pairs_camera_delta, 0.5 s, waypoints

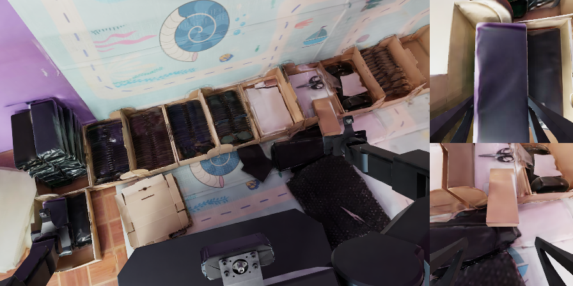R 453 -22 1140, -2 -33 94, 99 -16 -3, 99. L -543 300 1063, -31 -8 95, 94 -19 29, 71. Camera 1182, 0 -36 -93

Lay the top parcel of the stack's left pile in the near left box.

R: position x=+0 y=+0 z=+0 rotation rx=+0.3 ry=+0.4 rz=+0.2 grip=+1 | L: position x=-4 y=-7 z=+9 rotation rx=+0.6 ry=-0.7 rz=-0.1 grip=-41
